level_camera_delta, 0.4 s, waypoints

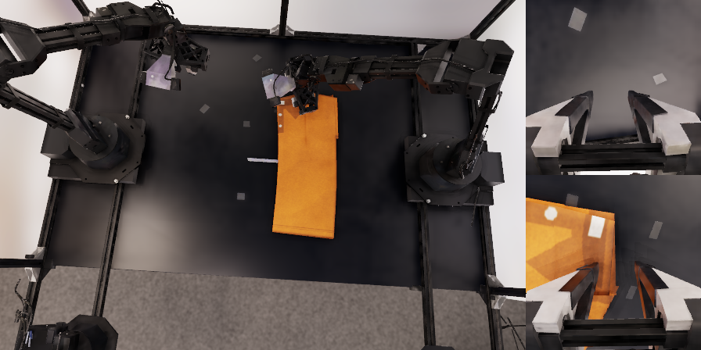R 99 903 490, -17 96 23, -26 -27 93, 35. L -198 808 503, 1 100 9, -98 -1 22, 35. Camera 928, 1 97 26, 100 -1 0

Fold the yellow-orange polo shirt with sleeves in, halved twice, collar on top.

R499503500499500498489 L500500500500500500501
